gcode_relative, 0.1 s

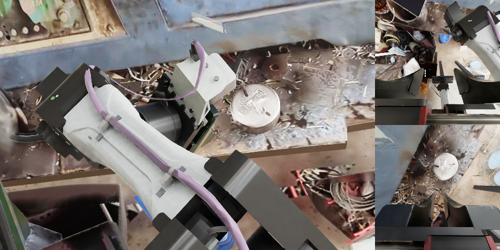R 417 -4 29, 28 -67 -69, -94 -35 -3, 25. L 274 189 307, 50 -2 -87, -3 -100 0, 87. Camera 140 -43 714, 39 8 -92, -24 -95 -18

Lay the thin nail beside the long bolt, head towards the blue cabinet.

T1 G91 G1 X-0.2 Y-0.1 Z-1.6 A-0.1 B0.2 C0.0 S23.6
